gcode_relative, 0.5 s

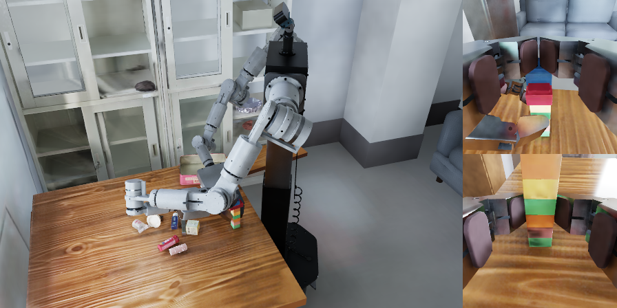R 174 314 56, -52 77 -36, 84 54 -5, 36. L 172 312 174, -80 -56 -21, -56 83 -4, 15. Base. Camera 9 1723 1367, 11 -82 -56, -99 -13 0

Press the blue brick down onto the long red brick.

T1 G91 G1 X0.0 Y0.0 Z0.0 A0.0 B0.0 C0.0 S34.8
T2 G91 G1 X0.8 Y-0.8 Z6.0 A0.3 B-0.1 C0.0 S14.3
